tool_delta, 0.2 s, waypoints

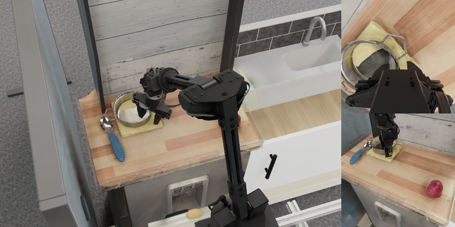R -50 867 630, -11 99 7, 89 13 -43, 29. Camera 897, 0 81 59, 100 0 0

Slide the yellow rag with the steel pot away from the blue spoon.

R500500503501500500501
